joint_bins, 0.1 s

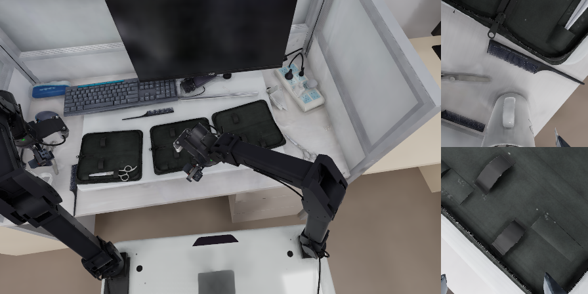R joints 51 102 78 -38 2 -1, 284 27 116, 29 34 -89, 76 -65 1, 70. L joints 29 108 109 -86 -3 86, 319 492 190, -1 9 -100, -84 -55 -4, 81. Camera -82 -22 917, 46 -3 -89, -9 -100 -1

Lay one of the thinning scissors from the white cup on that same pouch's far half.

123 122 121 127 128 127 203 129 129 130 126 121 126 210
